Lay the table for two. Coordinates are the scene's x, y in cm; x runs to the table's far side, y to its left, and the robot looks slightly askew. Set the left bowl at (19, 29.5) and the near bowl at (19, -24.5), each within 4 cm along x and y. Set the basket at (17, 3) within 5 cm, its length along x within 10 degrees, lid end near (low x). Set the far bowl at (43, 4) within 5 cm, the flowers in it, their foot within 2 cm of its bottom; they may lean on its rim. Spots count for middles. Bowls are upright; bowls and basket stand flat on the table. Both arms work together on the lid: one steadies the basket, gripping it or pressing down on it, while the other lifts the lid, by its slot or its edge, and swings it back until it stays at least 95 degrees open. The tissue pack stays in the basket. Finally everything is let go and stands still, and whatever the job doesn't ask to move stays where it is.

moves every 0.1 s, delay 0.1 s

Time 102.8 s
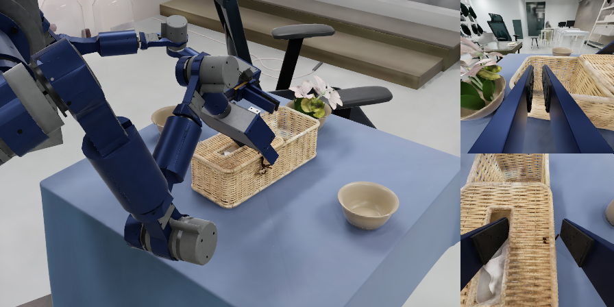C532 R517658502542578545572501431071e474632406 L527652544579524444442500418010e400624561

R503504503 L500502500
R502504502 L500502500
R502503502 L500502500
R502503502 L500502500
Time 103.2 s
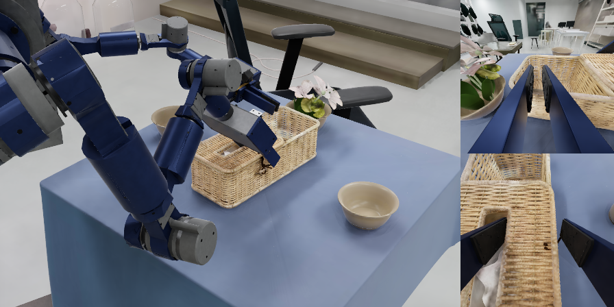C532 R518660503542578545572501431071e474632406 L528652544579523444442500418010e400624561

R502503502 L500503500
R502504502 L500503500
R502503502 L500503500
R503503502 L500503500
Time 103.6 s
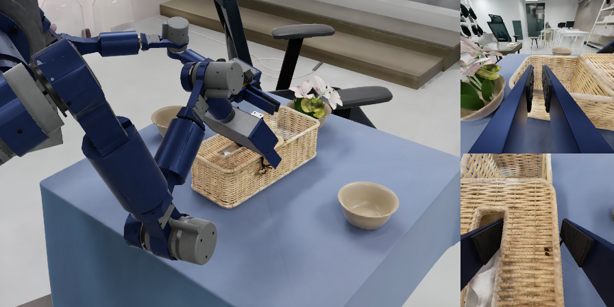C532 R519662504542578545572501431071e474632406 L528652544579523444442500418010e400623561

R503503502 L500503500
R502504502 L500504500
R502504502 L500503500
R501502501 L499503500
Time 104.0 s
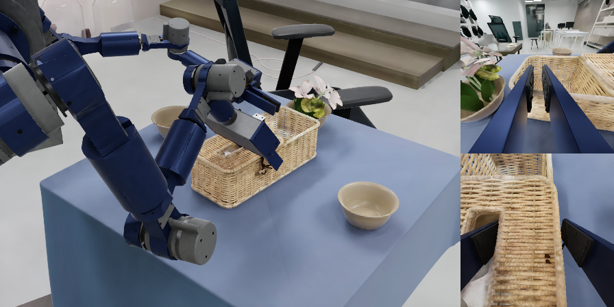C532 R519663505542578545572501430071e474632406 L528653543580522444442501419010e401623561

L499503500
L499502500
L499502500
L500503500
L500503500
hold
